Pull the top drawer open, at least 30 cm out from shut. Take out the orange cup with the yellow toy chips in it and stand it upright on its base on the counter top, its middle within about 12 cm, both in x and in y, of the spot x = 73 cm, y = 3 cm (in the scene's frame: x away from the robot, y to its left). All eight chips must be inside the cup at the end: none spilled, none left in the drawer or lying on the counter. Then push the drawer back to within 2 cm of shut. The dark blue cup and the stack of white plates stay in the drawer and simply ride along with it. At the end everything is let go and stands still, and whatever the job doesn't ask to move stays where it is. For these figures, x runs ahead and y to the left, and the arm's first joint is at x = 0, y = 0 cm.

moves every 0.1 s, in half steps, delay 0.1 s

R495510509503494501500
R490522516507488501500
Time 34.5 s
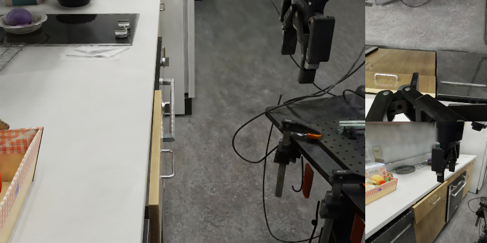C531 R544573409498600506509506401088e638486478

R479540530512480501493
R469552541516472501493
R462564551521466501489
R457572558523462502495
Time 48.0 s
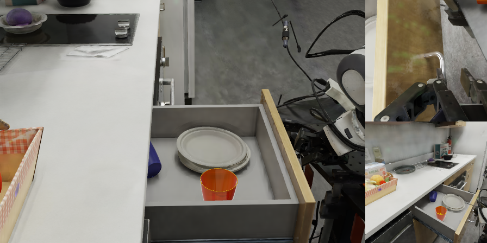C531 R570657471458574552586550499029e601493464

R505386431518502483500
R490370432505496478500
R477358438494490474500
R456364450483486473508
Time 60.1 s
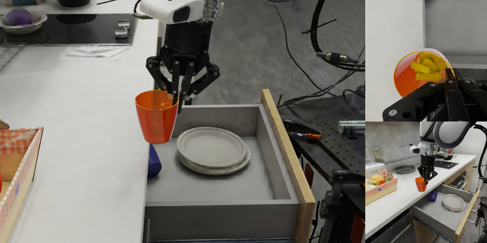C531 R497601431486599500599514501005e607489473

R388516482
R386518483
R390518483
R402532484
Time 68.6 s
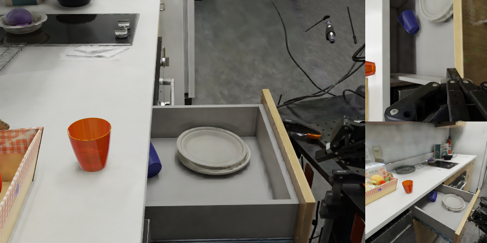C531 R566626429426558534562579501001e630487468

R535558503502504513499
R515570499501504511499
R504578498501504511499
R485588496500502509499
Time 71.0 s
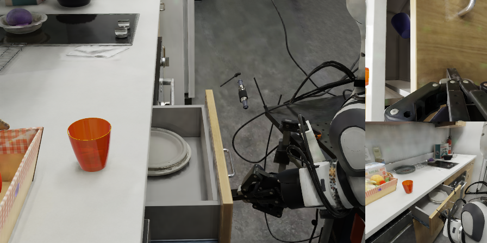C531 R523650430419544539548588501001e588508445

R398500495499494507499
R397502493499494507499
R404502493498494505499
R399502492498496505499
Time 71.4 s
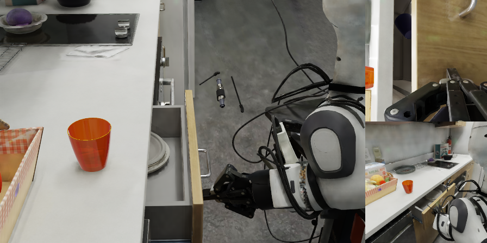C531 R510649430417541538545589501001e584511445

R396502491498496505499
R408502493498496505499
R410502492498494505499
R416502491498494505499
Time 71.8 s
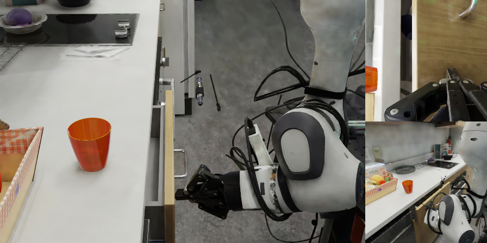C531 R497649430417539539543590500001e579515446

R427502490498494505499
R437502492497494504499
R443502492498494501499
R447502492498494501499
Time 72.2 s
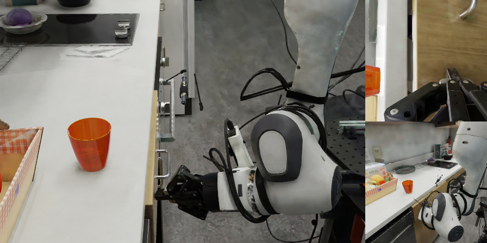C531 R488649430416537539541591500001e576518446

R449502491498494501499
R452502492498494501499
R480492485498494501499
R506482480497494499499
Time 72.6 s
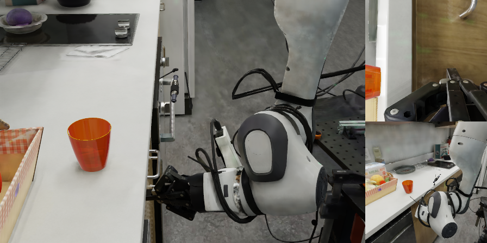C531 R482649429416537539541591500001e575520446

R538468469497494499499
R563454459497494499499
R574444460
R581436466499496503540
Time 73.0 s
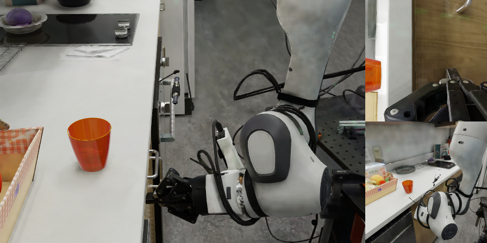C531 R485649426416539538542591500001e576519446

R576434478502496504540
R568438485502498504540
R558444492502498504540
R549448497502498504540
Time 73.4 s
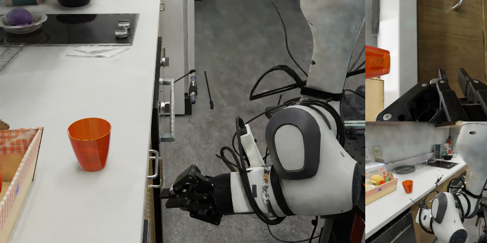C531 R494644420416539537542591500026e581514445

R538456500502498504540
R532460502502498504540
R529462502502498504540
R530464499502498504531
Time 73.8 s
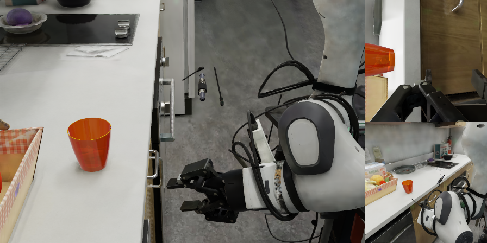C531 R498641419416540537543590500061e584511446

R530464497500498504523
R531462496501498506514
R530462497501498506505
R524466500
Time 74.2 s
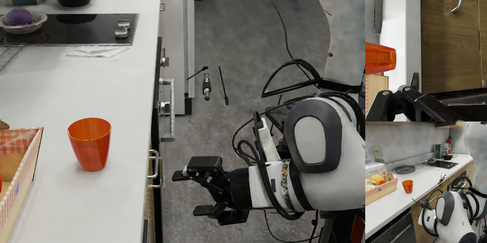C531 R500640418416540537543590500088e585510446

R521468501
R516470506
R514472507
R513474505
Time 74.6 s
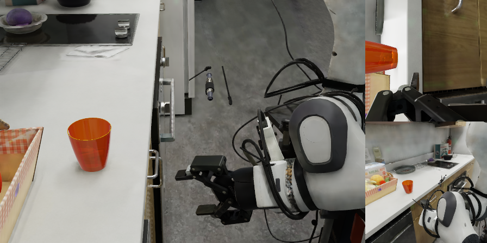C531 R501639418416539537542591500088e586509446

R513474505
R513474505
R513474505
R513474505
R513474505
R512476503
R510482502
R505490502
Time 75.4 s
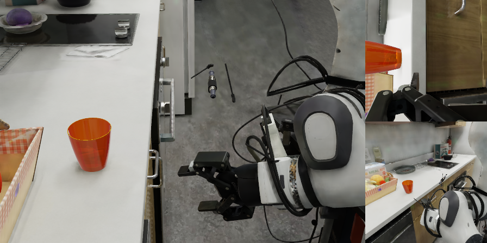C531 R502636418415538536541591501088e587508447

hold
hold
R497506499
R496506497
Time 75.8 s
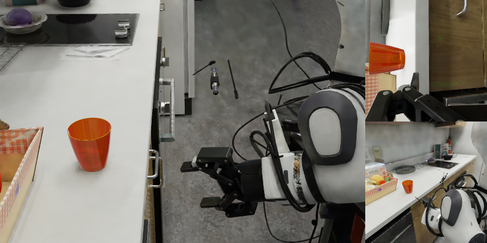C531 R503635419415537536540592501088e588506447

R496504497
R496504497
R496504497
R496504497
R496504497
R496504497
R496504497
R496504497
R496504497
R496504497
R497506499
R497506499
R499504498
R499504498
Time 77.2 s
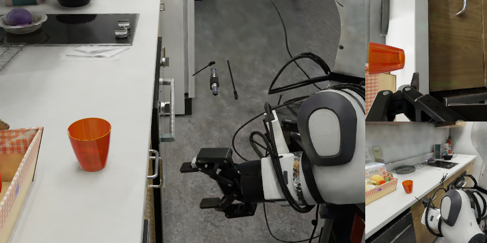C531 R503635419415537536540592500088e588507447

R500502500
hold
hold
hold
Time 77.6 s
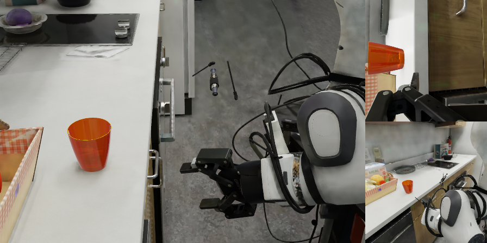C531 R503635419415537536540592500088e588507447

done
